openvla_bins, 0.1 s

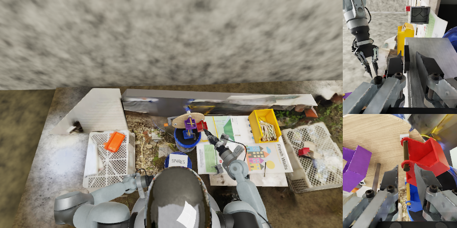R 210 100 1138, -47 -63 61, 64 24 73, 19. L 32 365 1134, 97 -22 9, 2 44 90, 17. Camera 1267, -2 -44 -90

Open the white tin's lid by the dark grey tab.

128 128 128 128 128 128 54 128 128 128 128 128 128 49
